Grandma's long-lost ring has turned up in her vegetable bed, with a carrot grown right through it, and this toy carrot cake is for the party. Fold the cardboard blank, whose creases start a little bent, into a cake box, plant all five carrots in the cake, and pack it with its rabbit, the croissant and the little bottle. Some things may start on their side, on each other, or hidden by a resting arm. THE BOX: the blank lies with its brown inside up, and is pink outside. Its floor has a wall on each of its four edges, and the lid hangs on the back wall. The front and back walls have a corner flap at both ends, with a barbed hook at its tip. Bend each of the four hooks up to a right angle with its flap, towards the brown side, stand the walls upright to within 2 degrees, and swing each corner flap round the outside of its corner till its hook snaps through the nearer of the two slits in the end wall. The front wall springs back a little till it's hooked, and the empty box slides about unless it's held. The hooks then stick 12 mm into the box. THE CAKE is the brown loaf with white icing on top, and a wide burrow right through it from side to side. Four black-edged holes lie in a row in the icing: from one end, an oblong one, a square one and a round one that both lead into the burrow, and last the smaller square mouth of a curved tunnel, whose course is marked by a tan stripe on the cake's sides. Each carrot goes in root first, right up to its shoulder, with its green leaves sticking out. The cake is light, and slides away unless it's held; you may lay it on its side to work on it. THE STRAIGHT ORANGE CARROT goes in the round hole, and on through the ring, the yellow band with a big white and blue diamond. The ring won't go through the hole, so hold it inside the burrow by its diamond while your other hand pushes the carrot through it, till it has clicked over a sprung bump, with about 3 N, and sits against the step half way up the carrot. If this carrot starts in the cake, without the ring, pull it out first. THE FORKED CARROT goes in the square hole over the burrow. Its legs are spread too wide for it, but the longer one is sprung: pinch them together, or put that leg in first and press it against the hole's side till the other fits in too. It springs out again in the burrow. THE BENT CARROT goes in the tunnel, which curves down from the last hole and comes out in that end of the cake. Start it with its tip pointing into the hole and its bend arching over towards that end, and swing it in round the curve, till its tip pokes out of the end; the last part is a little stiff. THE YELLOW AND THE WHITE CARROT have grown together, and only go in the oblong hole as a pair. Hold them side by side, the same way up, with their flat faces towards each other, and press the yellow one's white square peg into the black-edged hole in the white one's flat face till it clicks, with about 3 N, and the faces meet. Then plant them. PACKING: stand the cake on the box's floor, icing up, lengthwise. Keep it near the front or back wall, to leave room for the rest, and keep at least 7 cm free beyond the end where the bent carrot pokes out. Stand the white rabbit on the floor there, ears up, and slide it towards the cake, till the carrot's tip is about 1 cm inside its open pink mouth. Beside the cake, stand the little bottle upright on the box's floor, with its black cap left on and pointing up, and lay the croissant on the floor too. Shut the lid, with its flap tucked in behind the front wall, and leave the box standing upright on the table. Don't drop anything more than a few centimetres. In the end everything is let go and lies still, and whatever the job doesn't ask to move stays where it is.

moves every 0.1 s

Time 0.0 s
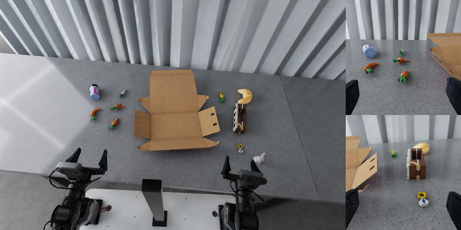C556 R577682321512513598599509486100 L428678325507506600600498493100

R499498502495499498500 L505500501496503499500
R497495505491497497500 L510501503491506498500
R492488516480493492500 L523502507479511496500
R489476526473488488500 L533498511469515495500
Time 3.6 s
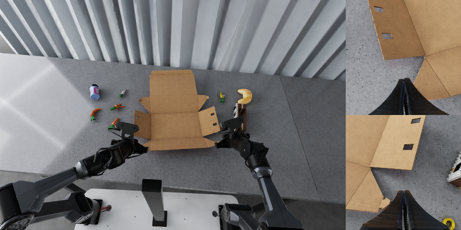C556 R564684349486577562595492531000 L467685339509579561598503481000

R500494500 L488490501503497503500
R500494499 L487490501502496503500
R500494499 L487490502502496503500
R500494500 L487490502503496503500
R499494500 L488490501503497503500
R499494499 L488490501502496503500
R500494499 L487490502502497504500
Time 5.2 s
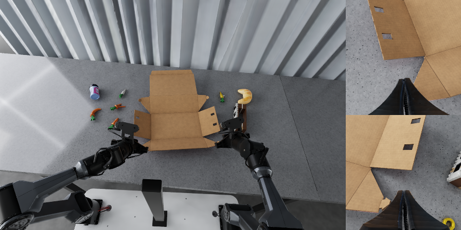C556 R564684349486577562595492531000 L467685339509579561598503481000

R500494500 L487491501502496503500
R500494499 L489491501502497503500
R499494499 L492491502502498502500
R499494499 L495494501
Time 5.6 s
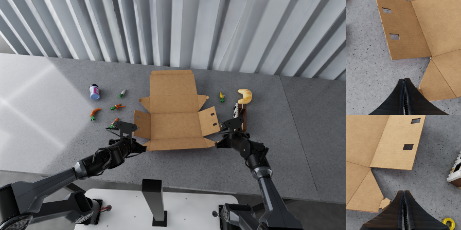C556 R564684349486577562595492531000 L465684339506578562599506484000

R500494499 L497496501
R500494500 L497496500
R500494500 L497496500
R499494499 L497497500
R499494499 L497497501
R499494499 L497496501
R500494500 L497496501
R500494500 L497497500
R500494499 L498497500
R499494499 L498497500
R499494499 L497497500
R500494499 L497497500
R500494500 L497497500
R500494500 L497497501
R499494499 L497497500
R499494499 L498497500
R500494499 L498497500
R500494500 L498498500
R500494500 L498498501
R499494499 L498498501
R499494499 L498497500
R500494499 L499497500
R500494500 L498497500502500501500
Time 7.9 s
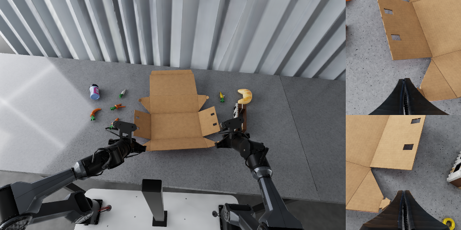C556 R564684349486577562595492531000 L465683339505578562599506484000

R499494500 L498496501
R499494499 L497496501
R500494499 L498497500
R500494500 L499498499
R500494499 L499498500
R499494499 L499498500
R499494499 L499499499
R499494499 L500500499
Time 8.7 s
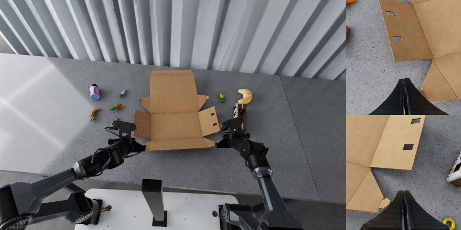C556 R564684349486577562595492531000 L464683340505577563599506485000

R500494500 L500500499500500500500
R500494500
R500494499
R499494499
R499494499
R500494499
R500494500
R500494500
R499494499
R499494499
R499494499
R500494500
R500494500
R500494499
R499494499
R499494499
R500494499
R500494500
R500494499
R499494499
R499494499
R499494500
R500494500
R500494500
R500494500
R500494499
R499494499
R499496499 L500504500
R499499499 L500508499
R500508498501499501500 L500517498
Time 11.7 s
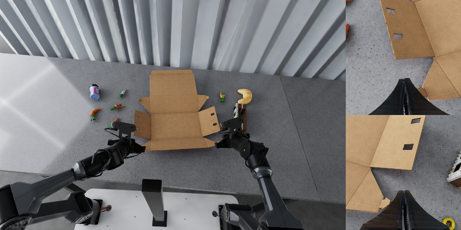C556 R564684349486577562595492531000 L464684339504578563599507485000

R501516498 L502523499499500499500
R500522498 L503528499
R501525499501499501500 L504530499
R502520500 L504527500
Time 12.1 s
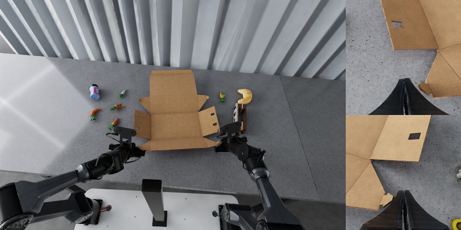C556 R564692348485577561594492533000 L464692338505578563599506485000

R502514501 L504522501
R501506501 L503514501
R501502501 L502508501
R500499500 L501505501
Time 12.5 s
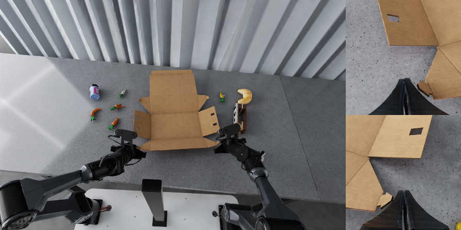C556 R564694348484577562594492533000 L464696338506577563599506484000

L501504501
R497498500 L504503502
R494497500 L506502503
R492496500 L508500503
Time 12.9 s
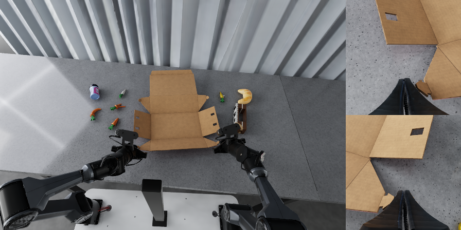C556 R563694348484577562594493533000 L465696338506578563598506484000

R492495501 L509498504
R492494502 L509498504
R492494502 L508499504
R492494501 L507500503
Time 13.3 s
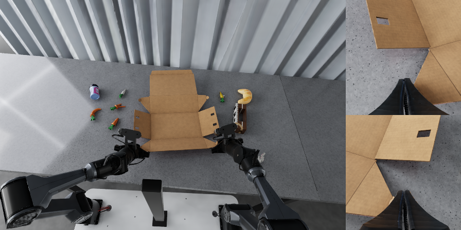C556 R561694348484578561594493533000 L468696339506578563598506483000

R493494501 L507500503
R495494502 L506500503
R496494502 L504499503
R498494503 L502499503
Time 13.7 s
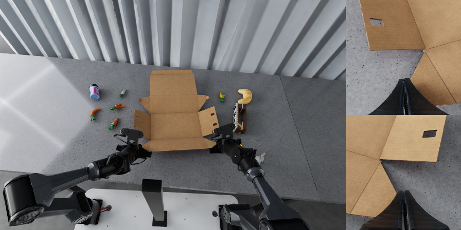C556 R559694347485578561594493532000 L470696339507578562598506483000

R499494503 L501499502
R499494503 L501499502
R500494503 L501499502
R500493503 L501499503
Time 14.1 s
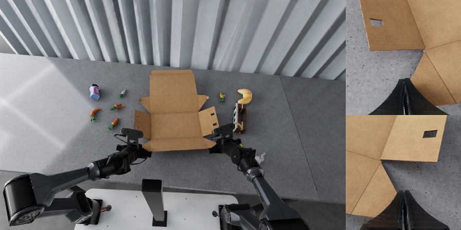C556 R559694347485578561594493532000 L470696339506578563598506483000

R499493503 L501499503
R498491505 L502497504
R498489506 L502495505
R497486506 L502491506
R497484505 L502488506
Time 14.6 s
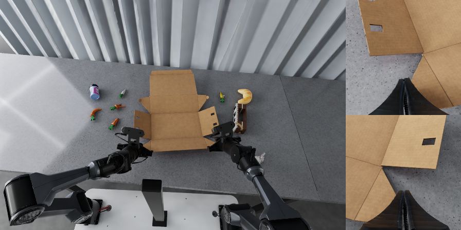C556 R558692349485577562594493532000 L471694340507577563598506482000

R498477502 L500481505
R499471501 L498474504
R500477500 L497480502
R501483499 L497487501
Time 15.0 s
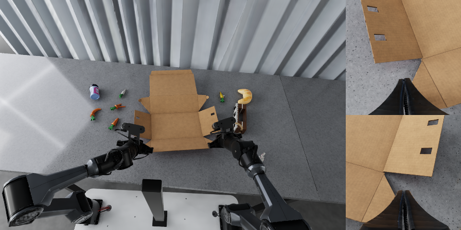C556 R558687350485578561594493532000 L471688340505578562598507483000

R501490499 L498494502
R501491499 L499495502
R501491499 L499495503
R500491500 L499495503
R500491500 L499495503
R500491500 L499495502
R501491500 L499495502
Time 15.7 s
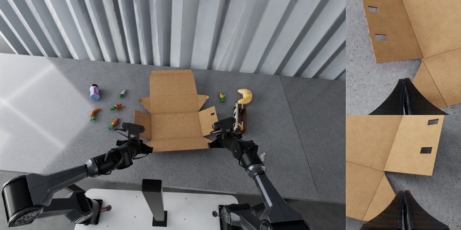C556 R558687350485578560594494532000 L471688340505578562598507483000

R501491500 L499496502
R501491500 L500497502
R500491500 L500497502
R500491500 L500497502
R500493500 L499497502
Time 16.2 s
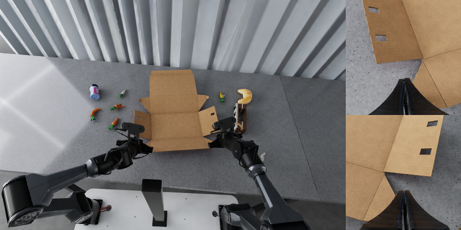C556 R558686350485578561594493532000 L471688340505578562598507483000

R501494500 L499497501
R501494500 L499498501
R501494500 L500498501
R500494500 L500498501
R500494500 L500498501
R500494500 L500498501
R500494500
R500494500
R500494500
R500494500
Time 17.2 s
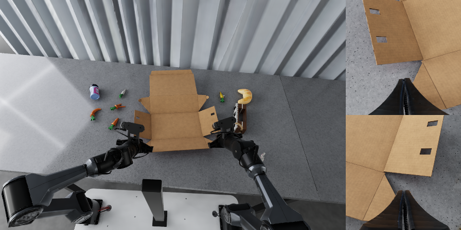C556 R558686350485578561594493532000 L471687341505578562598507484000

R501494500
R501495500
R500496500
R500496500
R500493508 L501496507
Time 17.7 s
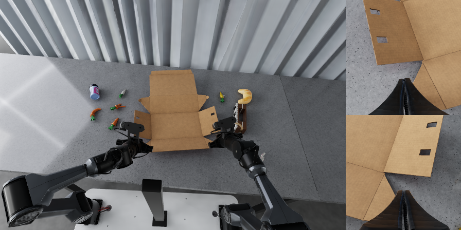C556 R558685350485577561594493532000 L471687341505578562599506484000

R500490516501501500500 L503491514500498500500
R500483537501504500500 L505482534500496501500
R500480554500506500500 L506477550500494502500
R500479567500508500500 L503477563500493502500
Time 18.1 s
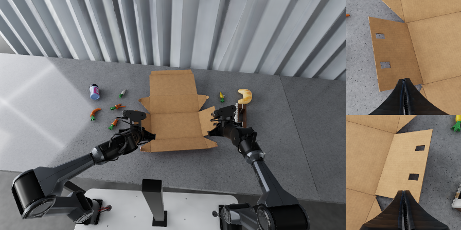C556 R558679363487577563596493528000 L473680353501578563599506491000

R501479572500508500500 L499479569500493501500
R501484573500508500500 L493488572500494501500
R501487573501509500500 L488494572501494501500
R502492572502509500500 L482502570502494501500
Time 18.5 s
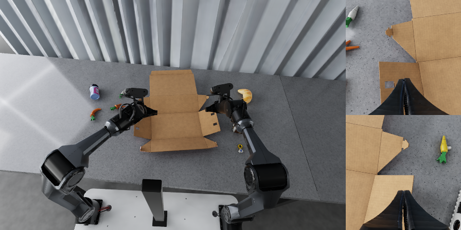C556 R558677389493578562598493519000 L471677378493578562600508501000

R503494571503509500500 L478505568502494500500
R504496564503509500500 L475508563503495499500
R504496557504509500500 L474508559504496499500
R505491537505507499500 L480503544505498498500
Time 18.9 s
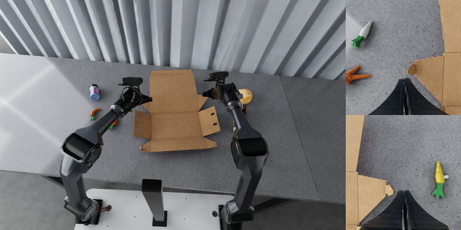C556 R559684411499579562599494509000 L461685398485580559599511510000

R504485521505504499500 L488496532506500498500
R503477508505502499500 L497488518506501497500
R503472502506501499500 L505482510507502497500
R503471499506500499500 L507480505507503497500
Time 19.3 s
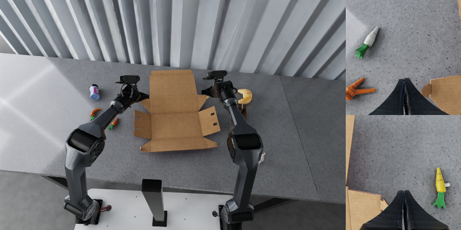C556 R560686415501579561600493507000 L458689404484580558599511512000

R503471498506500499500 L507480504506503497500
R503472498506500499500 L507480504506503497500
R503471498506500499500 L507480503506503497500
R503472498506500499500 L507481503506503497500
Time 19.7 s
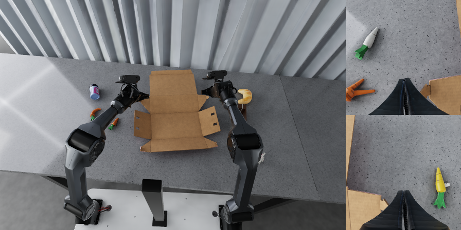C556 R560686415501579561600493507000 L458689404484579559599511512000

R503472498506500499500 L507481503506502497500
R503472498506500499500 L507481503506502497500
R503471498506500500500 L506481503506502497500
R503472498506500500500 L507481503506502497500
R502474498505500500500 L507480503506502497500
R502475498505500500500 L506481503506502497500
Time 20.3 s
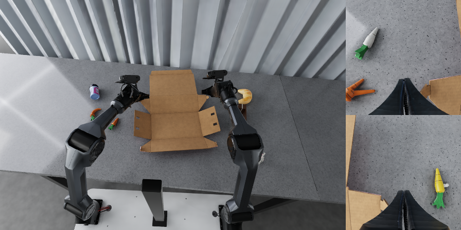C556 R560685415501579562600493507000 L458689404484579559599511512000

R502476498505500499500 L506481503506502497500
R502476498505500499500 L507481503506502497500
R502476498505500500500 L507481503506502497500
R502476498505500500500 L506481503506502497500
R502476498505500500500 L507481503506502497500
R502476498505500500500 L507481503506502497500
R502476498505500500500 L506481503506502497500
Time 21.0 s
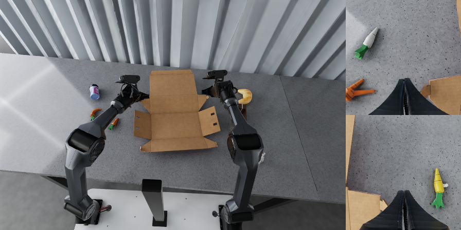C556 R560685415501578562600493507000 L458689404484579559599511512000

R502476498505500500500 L506480503506502497500
R502480498504500500500 L506480503506502497500
R501489499 L506481503506502497500
R501496500 L507481503506502497500
